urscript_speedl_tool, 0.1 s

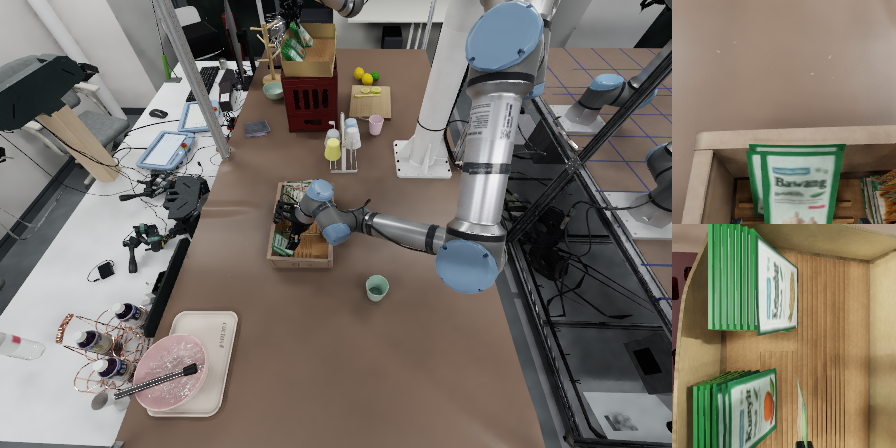R -183 571 1532, 34 94 -1, 94 -34 -3, 1. L -187 921 576, -44 90 1, 3 1 100, 79. Camera 1013, -1 82 57, 100 1 0

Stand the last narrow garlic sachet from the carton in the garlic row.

speedl(in_tool([0.000, -0.015, 0.035, 0.00, 0.00, 0.00]), a=5) # right
rq_move(255) # right
speedl(in_tool([0.003, 0.001, 0.035, 0.00, 0.00, 0.00]), a=5) # left
rq_move(27) # left
